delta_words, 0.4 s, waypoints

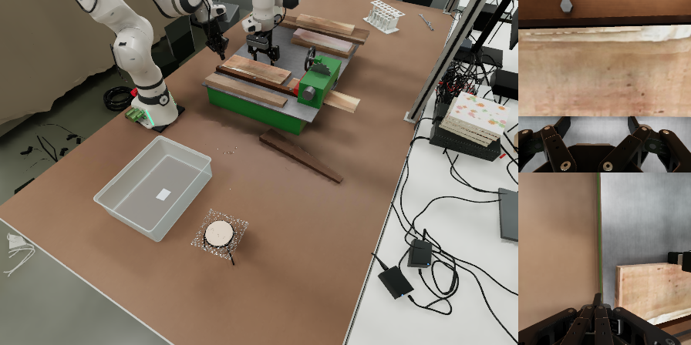R -181 744 1237, 27 95 -15, 83 -31 -46, 0. L 13 760 1199, 1 100 1, -88 0 48, 87. Camera 868, -1 80 60, 100 1 0

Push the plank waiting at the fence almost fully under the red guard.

R right 0 tipaway 0 open 1 L near 1 tipaway 0 open 1
